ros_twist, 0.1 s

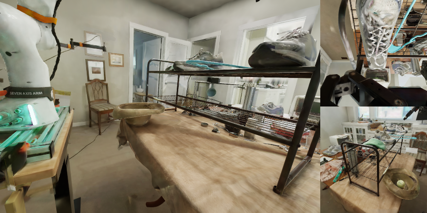R 607 -486 494, 62 1 -79, -3 100 -1, 89. Camera 190 -673 275, 47 86 -21, 88 -47 5

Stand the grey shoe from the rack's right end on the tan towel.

twist: {linear: {x: 0.006, y: -0.015, z: 0.003}, angular: {x: -0.01, y: -0.05, z: 0.05}}
gripper: {position: 0.089}
